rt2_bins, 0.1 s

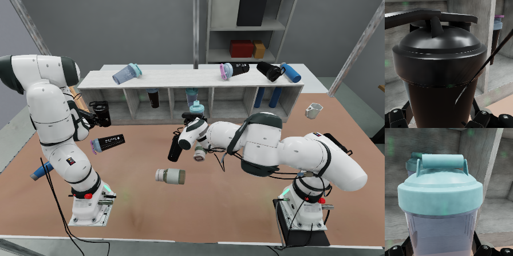R 495 -12 146, 94 -22 -28, -18 -97 14, 77. L 482 614 163, 89 -37 -28, -40 -91 -8, 77. Camera -441 -3 967, 71 2 -70, 2 -100 -1

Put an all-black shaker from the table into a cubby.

0 130 128 126 132 123 126 150 128 128 128 125 127 133 147
